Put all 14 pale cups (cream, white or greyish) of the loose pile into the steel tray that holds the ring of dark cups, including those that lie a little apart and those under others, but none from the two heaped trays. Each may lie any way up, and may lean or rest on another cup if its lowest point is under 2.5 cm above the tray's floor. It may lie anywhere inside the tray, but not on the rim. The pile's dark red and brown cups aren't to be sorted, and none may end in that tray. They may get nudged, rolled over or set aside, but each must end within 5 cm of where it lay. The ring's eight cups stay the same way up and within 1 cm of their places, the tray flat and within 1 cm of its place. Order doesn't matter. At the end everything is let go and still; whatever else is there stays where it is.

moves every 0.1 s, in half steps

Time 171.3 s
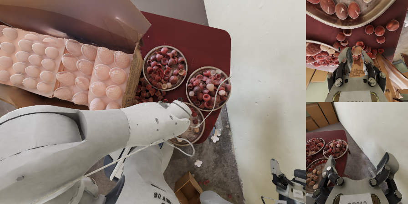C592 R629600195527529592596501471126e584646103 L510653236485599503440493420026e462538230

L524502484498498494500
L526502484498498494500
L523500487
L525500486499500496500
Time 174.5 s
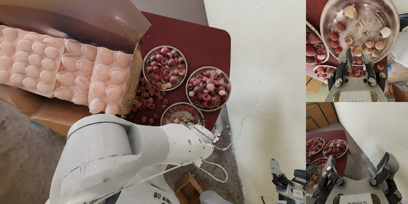C592 R629600195527529592596501471126e584646103 L549657210513599497447504415026e480546226

L523512485498498494500
L523514487
L521512487499500496500
L520516490
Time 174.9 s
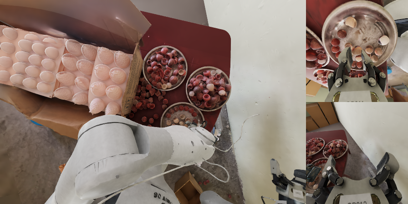C592 R629600195527529592596501471126e584646103 L553659207516599496448505415026e483548225

L517522493
L515524493
L513522494e523508485
L508522498e519504486
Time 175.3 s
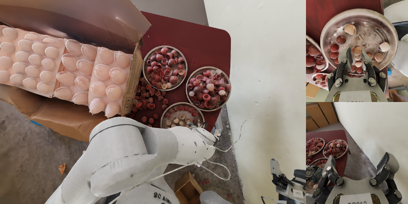C592 R629600195527529592596501471126e584646103 L555664205516599496448505415026e487551223

L503522503
L502516506
L501510504500498500514
L501504504500498500507
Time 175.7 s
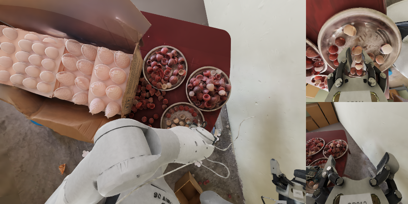C592 R629600195527529592596501471126e584646103 L556666205516599496448505415032e488552223

hold
hold
hold
hold
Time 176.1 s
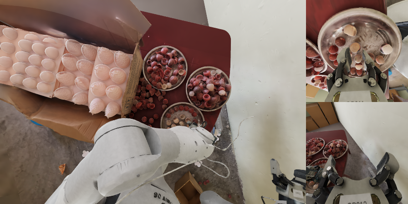C592 R629600195527529592596501471126e584646103 L556666205516599496449505414034e488552223

hold
L499488502
L496476501
L498468501
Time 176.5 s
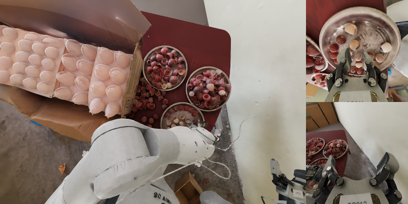C592 R629600195527529592596501471126e584646103 L555664206516599496449505414034e488551223

L500468500
L500466500
L498468501e489474493
L499480498
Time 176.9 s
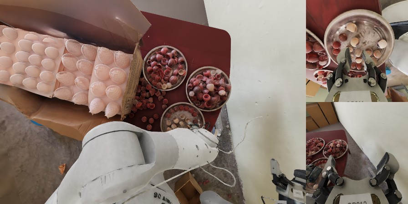C592 R629600195527529592596501471126e584646103 L555658206516599496449505414034e485546222

L501494502
hold
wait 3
L474500531505488503500e485488505
L403498609512456511500e447462518
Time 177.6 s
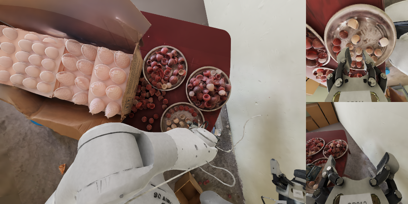C592 R629600195527529592596501471126e584646103 L551658211514599499456506410034e482544223

L307490677517414522500e396436529
L226482687516386531500e358426528
L315488600508430520500e408454513
L314488548502432520500e407464503
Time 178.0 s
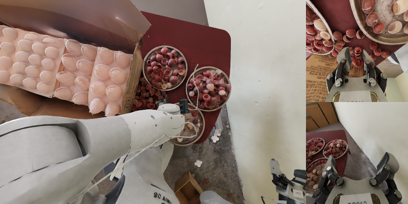C592 R629600195527529592596501471126e584646103 L510656238495599510514511402034e462533227

L291486515496416522500e391464499
L323490501495432518500e404474500
L426496489496474507500e458490498
L484498496
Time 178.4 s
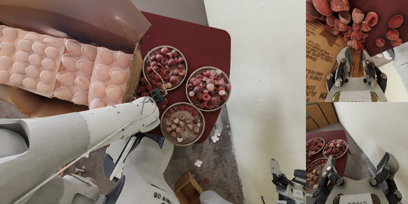C592 R629600195527529592596501471126e584646103 L484654239482598504547512412034e448529227

hold
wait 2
L498510501
L496522501
L492530500
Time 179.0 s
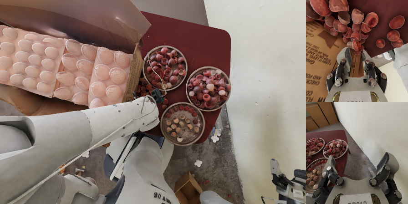C592 R629600195527529592596501471126e584646103 L484657239483598503547511412034e449531228

L492532500
L494526502
L494524502
L494522502
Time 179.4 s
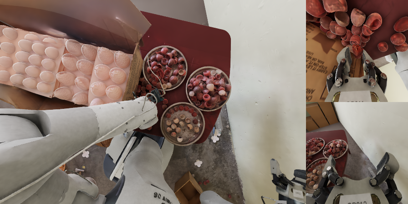C592 R629600195527529592596501471126e584646103 L483662239483598503547511412034e450534230

L496518499
L498508501502500499495
L499502502502500499495
L498500501500500500495
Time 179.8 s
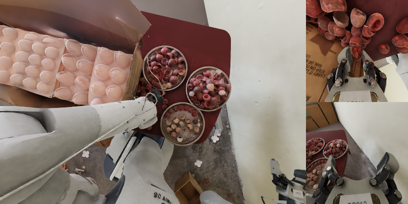C592 R629600195527529592596501471126e584646103 L483663239483598504547512412030e451535231

L498500501500500500495
L500500500500500500495
L500500500500500500495
L500500500500500500495
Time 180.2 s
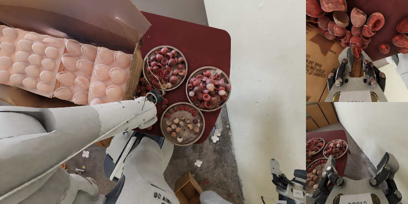C592 R629600195527529592596501471126e584646103 L482663239483598504547512412023e451535231

L500500500500500500495
L500500500500500500495
L500500500500500500495
L500500500500500500495
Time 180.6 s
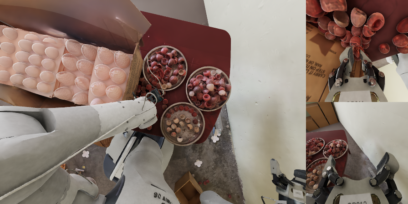C592 R629600195527529592596501471126e584646103 L482663239483598504547512412017e451535231

L500500500500500500495
L500500500500500500495
L500500500500500500495
L500500500500500500495
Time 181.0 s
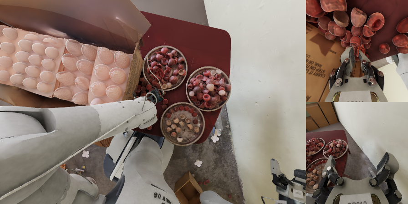C592 R629600195527529592596501471126e584646103 L482663239483598504547512412011e451535231

L500500500500500500495
L500500500500500500495
L500500500500500500495
L500500500500500500495
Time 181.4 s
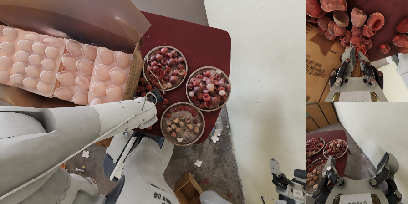C592 R629600195527529592596501471126e584646103 L482663239483598504547512412007e451534231

L500500500500500500495
L502488499500500500508
L502476499
L506470498
L505470496
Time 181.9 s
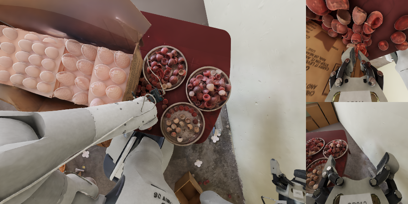C592 R629600195527529592596501471126e584646103 L483659239482598504547512413007e449532229

L506470498
L506470498
L506474498
L503486497
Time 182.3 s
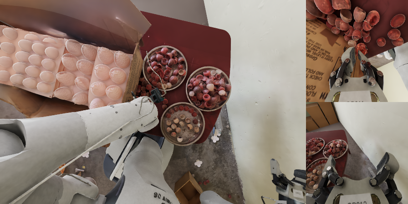C592 R629600195527529592596501471126e584646103 L483654239483598504547512413007e447529227

L501494498
hold
hold
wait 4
L510500493498508501500
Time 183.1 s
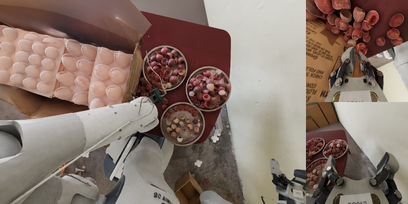C592 R629600195527529592596501471126e584646103 L484653239483598504546511412007e447529226

L518498484496518501500
L524496482496522501500
L517498488498516501500
L518502490498516501500
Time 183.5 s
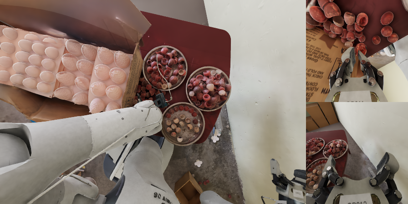C592 R629600195527529592596501471126e584646103 L487653236483598503536509407007e450528226

L521504485498520501500
L524506482498522501500
L517504487499516502500
L517508488499516502500
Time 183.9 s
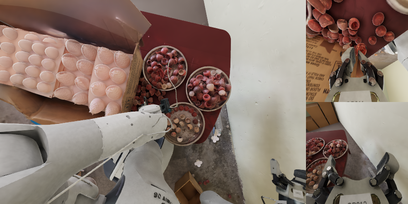C592 R629600195527529592596501471126e584646103 L491653232482598504523508403007e454529225

L521512487498520501500
L522514483496522501500
L515510489496516501500
L512516492498516501500
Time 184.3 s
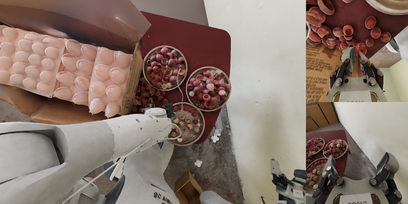C592 R629600195527529592596501471126e584646103 L494656230482598504510506401007e459530225

L512524492498520501500
L513528488496522501500
L508518493496516501500
L505520496498506501500
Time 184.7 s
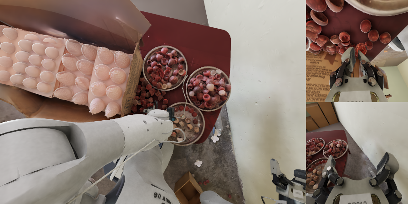C592 R629600195527529592596501471126e584646103 L496660228482598504498503400007e463533226

L506526500
L504532499
L502524499
L501522502
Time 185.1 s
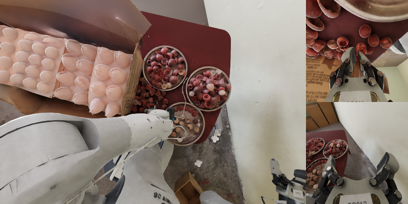C592 R629600195527529592596501471126e584646103 L497665227482598504498503400007e465536228

L501522504
L499516502
L499508502502500499531
L501504504502500499531
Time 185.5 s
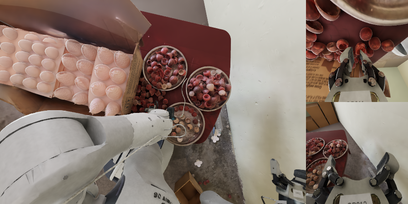C592 R629600195527529592596501471126e584646103 L497667228483598504498504400016e466538228

L498502501500500500521
hold
hold
hold
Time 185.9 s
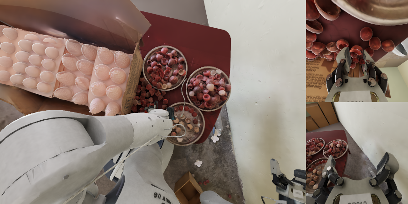C592 R629600195527529592596501471126e584646103 L497667228483598504498504400037e466538229

hold
L500490500
L502476499
L504468501
L506468500
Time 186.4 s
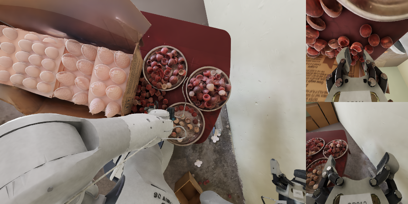C592 R629600195527529592596501471126e584646103 L497663228482598504498504400037e464535227

L506468498
L506468498
L506470500
L504482501
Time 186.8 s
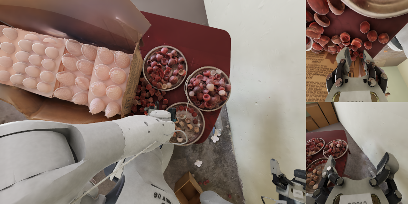C592 R629600195527529592596501471126e584646103 L497658228482598504498504400037e462532226

L502494499
hold
hold
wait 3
L492500502501506504500e502502501
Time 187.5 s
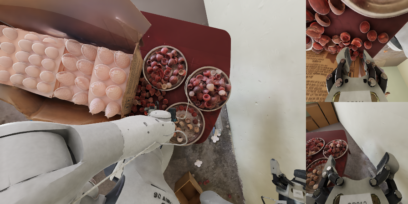C592 R629600195527529592596501471126e584646103 L497657228483598504498504400037e462531225

L469504514502520514500e502510508
L444508528504534528500e501520516
L429510542508542535500e501528523
L434506551510544534500e501528523
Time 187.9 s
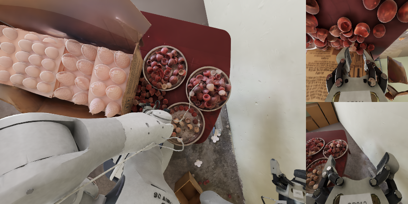C592 R629600195527529592596501471126e584646103 L485658236466592517470506405037e462535228

L446500550509538531500e499524519
L466500533506524519500e500518513
L487502512502510508500e500508506
L497502503
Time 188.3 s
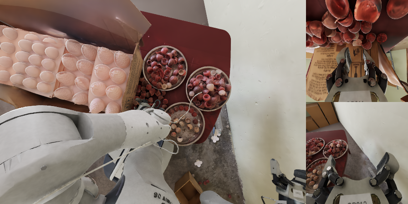C592 R629600195527529592596501471126e584646103 L480658241458587526456506410037e462538230

hold
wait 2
L497506503500500500493
L495512504500500500493
L493516504500498500495
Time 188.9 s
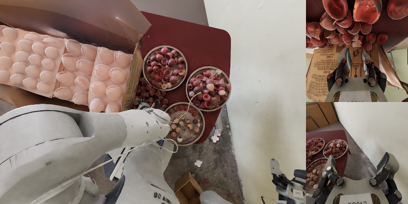C592 R629600195527529592596501471126e584646103 L479659242458587526456505410031e462539231

L493514504
L493512504
L493512504
L493510504
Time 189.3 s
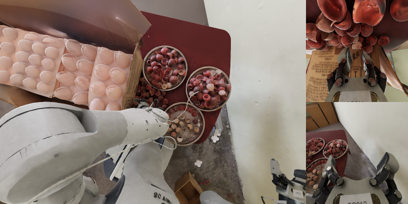C592 R629600195527529592596501471126e584646103 L478661242458587526456505410030e462540232

L495510504
L495510504
L495510504
L493510504
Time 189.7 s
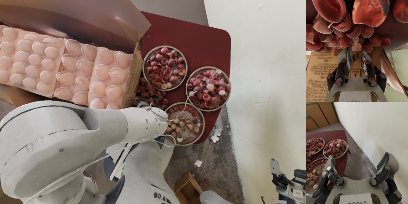C592 R629600195527529592596501471126e584646103 L477663243458587526456505410030e462541232

L493510504
L495510504
L495510504
L495510504
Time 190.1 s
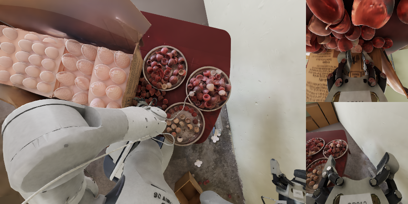C592 R629600195527529592596501471126e584646103 L477665243458587526456505410030e463542233

L495510504
L497506503
L496502501
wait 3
L498502501500500500494
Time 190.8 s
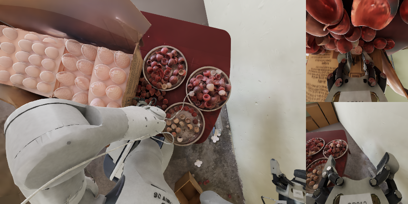C592 R629600195527529592596501471126e584646103 L476666243458587526456505410030e463543233

L498502501500500500494
L498500501500500500494
L500500500500500500504
hold
L503490497
L507478496
